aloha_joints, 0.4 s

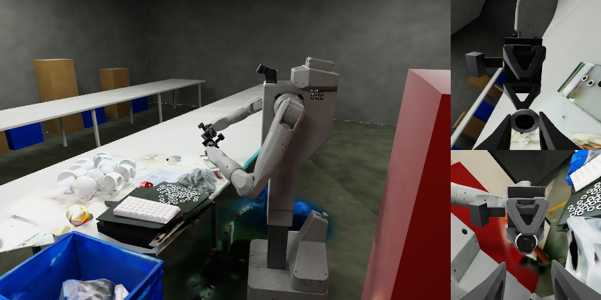R joints -51 -67 76 87 -80 -16 80, 495 -235 280, -21 98 -2, 76 15 -64, 41. L joints 26 28 -55 -104 -9 -13 19, 480 -176 279, 21 -98 0, -63 -13 -76, 25. Torso joints -228. Base. Head -8 60. Camera 153 1704 911, 11 -93 -34, -99 -12 0
[0.453, 0.494, -0.967, -1.823, -0.162, -0.226, 0.337, 0.28, -0.896, -1.161, 1.333, 1.523, -1.404, -0.285, 1.401, 0.46, -0.228, 0.000, 0.000, 0.000, -0.141, 1.042]

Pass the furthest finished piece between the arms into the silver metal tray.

[0.454, 0.494, -0.963, -1.822, -0.164, -0.226, 0.341, 0.20, -0.896, -1.161, 1.331, 1.531, -1.410, -0.290, 1.396, 0.47, -0.228, 0.000, 0.000, 0.000, -0.141, 1.042]
